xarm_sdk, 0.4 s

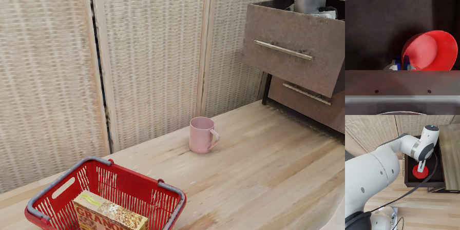R 405 -321 292, -22 6 -97, -94 25 23, 3. Camera -77 514 566, 72 -47 -51, -55 -84 1
arm.set_servo_cartesian([404.5, -320.6, 292.5, 166.6, 0.1, -105.1])
arm.set_gripper_position(31)

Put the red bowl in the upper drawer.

arm.set_servo_cartesian([404.8, -322.0, 283.1, 166.6, -0.2, -105.1])
arm.set_gripper_position(0)
